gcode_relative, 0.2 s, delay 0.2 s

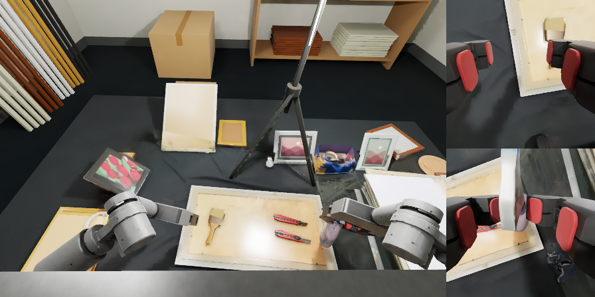R 476 -463 204, 33 -15 -93, -43 -90 -1, 13. L 511 172 187, 35 -10 -93, -28 -96 0, 106. Base. Camera 137 1 1019, 67 -1 -74, -1 -100 0

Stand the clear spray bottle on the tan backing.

T1 G91 G1 X12.1 Y50.9 Z0.0 A0.3 B-0.7 C7.4 S4.9
